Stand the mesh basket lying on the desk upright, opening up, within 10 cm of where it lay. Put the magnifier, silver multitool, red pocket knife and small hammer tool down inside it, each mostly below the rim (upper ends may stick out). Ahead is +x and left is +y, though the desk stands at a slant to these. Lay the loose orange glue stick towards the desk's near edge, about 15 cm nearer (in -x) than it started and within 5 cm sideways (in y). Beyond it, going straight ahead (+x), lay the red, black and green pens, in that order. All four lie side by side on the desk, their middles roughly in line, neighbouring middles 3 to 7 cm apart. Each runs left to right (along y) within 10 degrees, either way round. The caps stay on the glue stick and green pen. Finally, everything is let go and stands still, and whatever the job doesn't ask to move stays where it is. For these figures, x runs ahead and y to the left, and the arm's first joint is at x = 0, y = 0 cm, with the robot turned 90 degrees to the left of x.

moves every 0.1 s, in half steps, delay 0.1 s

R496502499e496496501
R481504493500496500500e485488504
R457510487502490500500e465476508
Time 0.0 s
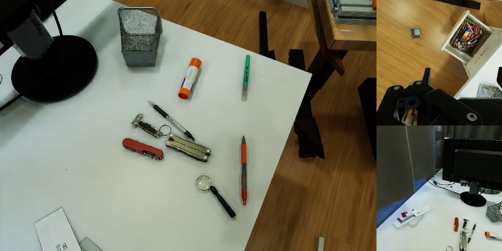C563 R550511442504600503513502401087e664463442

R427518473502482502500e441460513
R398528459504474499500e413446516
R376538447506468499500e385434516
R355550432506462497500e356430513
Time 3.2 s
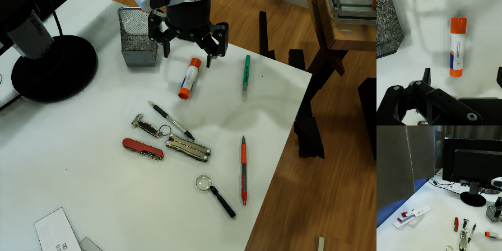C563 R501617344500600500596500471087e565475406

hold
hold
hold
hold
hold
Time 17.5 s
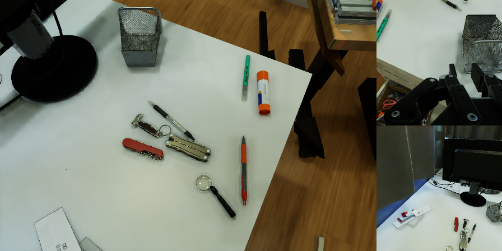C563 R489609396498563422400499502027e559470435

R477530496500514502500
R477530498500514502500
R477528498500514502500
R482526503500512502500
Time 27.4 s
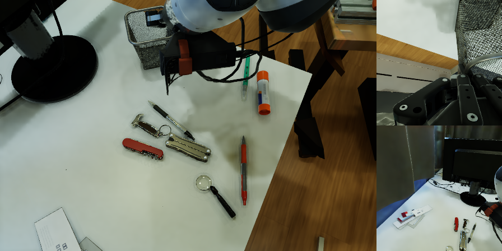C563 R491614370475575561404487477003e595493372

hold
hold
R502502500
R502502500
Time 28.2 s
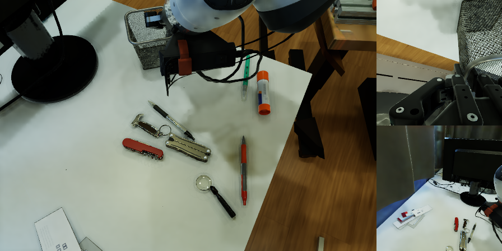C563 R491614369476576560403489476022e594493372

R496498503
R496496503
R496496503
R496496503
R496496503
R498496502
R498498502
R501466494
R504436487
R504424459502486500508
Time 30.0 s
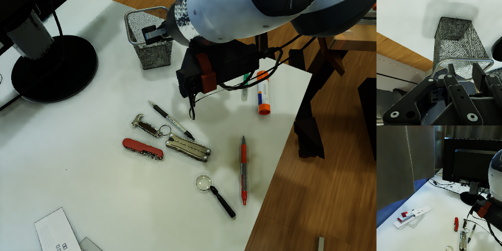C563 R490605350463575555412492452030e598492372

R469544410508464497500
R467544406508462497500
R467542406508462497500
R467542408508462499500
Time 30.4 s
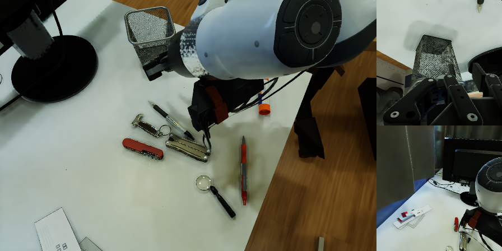C563 R487611336455574549423495436030e597500368

R470540414508466499500
R473536421508470499500
R477532433506474499500
R479526447504478499500
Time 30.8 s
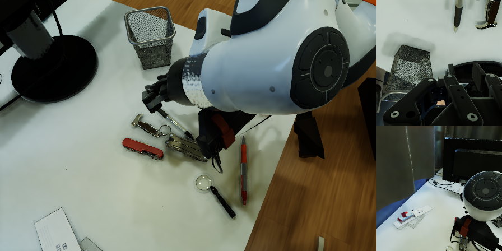C563 R484614326449573545432497427029e595506367

R483522454504480499500
R484520460504482497500
R488518463504484497500
R488518465504486497500
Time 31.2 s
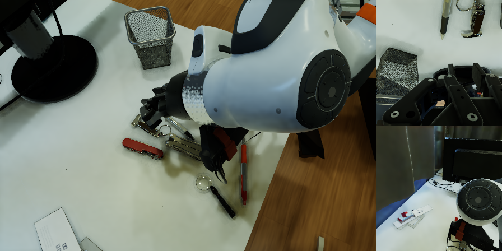C563 R483616321445572543437499422029e594510366

R489518469502488498500
R491518469502488500500
R491518471502488500500
R494516475502488500500
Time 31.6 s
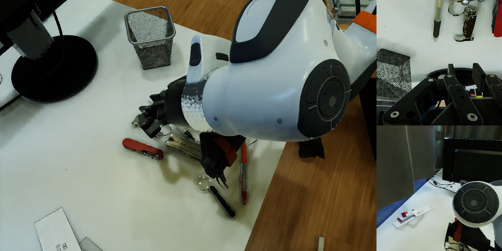C563 R482617317444572541440499420029e593512365

R495514479502490498500
R496512485502492498500
R496510486502494498500
R496510488502494498500
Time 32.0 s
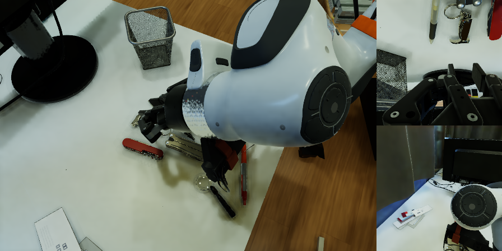C563 R481618316443572540442499419029e593514365

R496510490502494498500
R497510492
R497506494
R499504496
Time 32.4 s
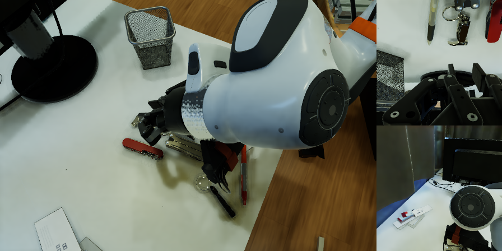C563 R481619315443572540443501418029e592514365

hold
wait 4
R504522497
R505542495
R505554495
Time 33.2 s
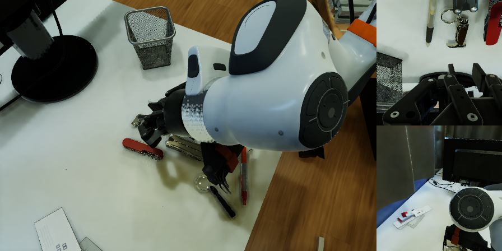C563 R481621315443572539444501417029e591516365

R501546496
R499542496
R497534494
R497530494
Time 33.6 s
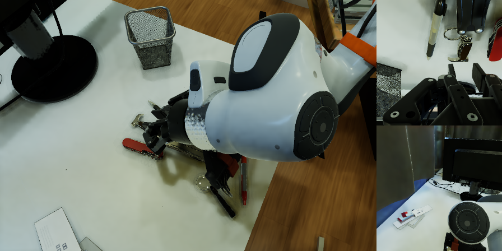C563 R482627315443572539446503416029e591520365

R499528494494502503500
R499522496494504503500
R501520496496504501500
R501518496496504501500
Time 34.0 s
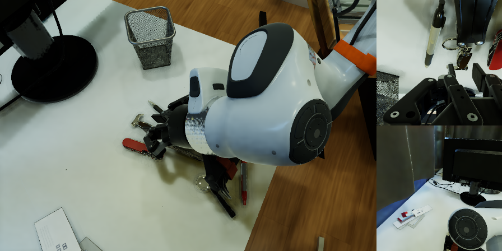C563 R482631314442572539446502416029e590523365

R499516496496504501500
R500516498496506501500
R500514498496506501500
R502514498496506501500
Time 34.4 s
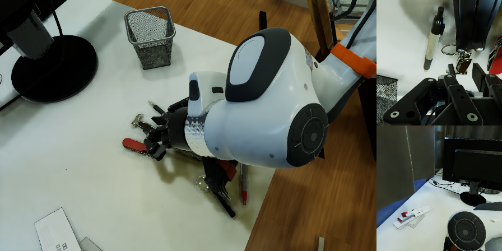C563 R481633314442572539447502416029e589524365

R502510500496506501500
R504508499496506503500
R504506499496506501500
R504504499496506501500
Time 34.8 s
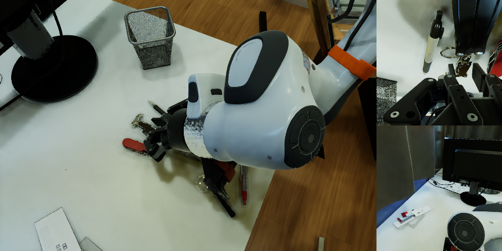C563 R481634314442572539447502416029e589525365

R504502499496506501500
R504502499496506501500
R504502499
hold
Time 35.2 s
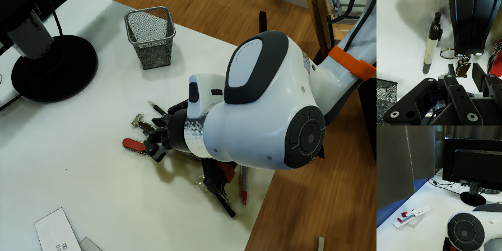C563 R481634314442572538445501416029e589525365

hold
hold
hold
hold
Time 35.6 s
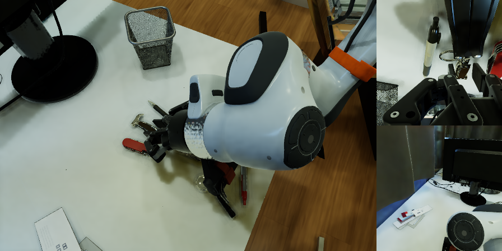C563 R482634314443573538445500417029e589526365

hold
hold
hold
R498498502500500502470
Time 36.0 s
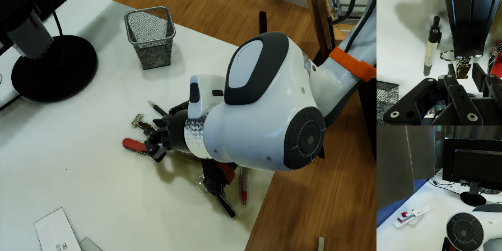C563 R482634314443572539444500417029e589526365

R498498502500500502470
R498498502500500502473
R498498500500498502483
R500468502500498500489
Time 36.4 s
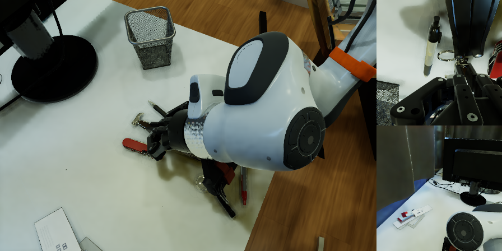C563 R482634314443572539444500417011e589525365

R500438502500496500489
R501426506494482491489
R508426511491466481490
R516432524490456473490
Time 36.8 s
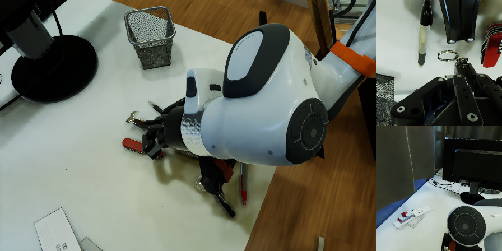C563 R479628312441573533449498414011e589520366

R524440537491452469490
R536448545493450467490
R543456544492448463490
R547460543494446460490
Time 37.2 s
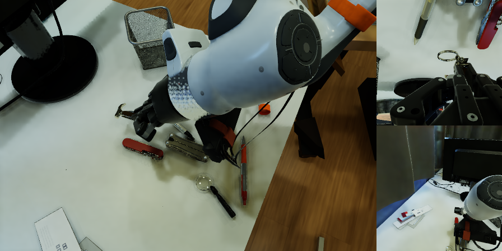C563 R476621315443580520466499406011e587507369

R547458539494444460490
R544456537494444462490
R544452536494442464490
R544450534497442466490
